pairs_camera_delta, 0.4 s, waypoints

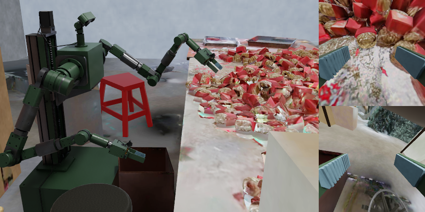R -81 240 1509, 92 38 4, 3 4 -100, 86. L 353 -225 1964, 71 70 -11, -43 31 -85, 86. Camera 537, 0 -94 -34

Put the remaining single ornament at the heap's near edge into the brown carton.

L: position x=+58 y=+5 z=-2 rotation rx=+0.2 ry=-3.6 rz=-1.9 grip=-1
